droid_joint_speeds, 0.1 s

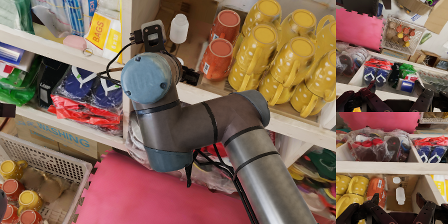R joints 112 -97 100 -127 -114 30, 509 -55 150, 63 -19 -76, 28 96 -1, 87. L joints 72 -125 112 -102 -82 -15, 376 335 137, 45 0 -89, 1 100 0, 88. Camera 8 -2 854, 48 -6 -88, 3 -100 8

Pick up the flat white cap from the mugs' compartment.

[-0.01, 0.00, 0.00, 0.00, 0.00, -0.01, 0.00, 0.00, 0.00, 0.00, 0.00, 0.00, 0.00, 0.00]
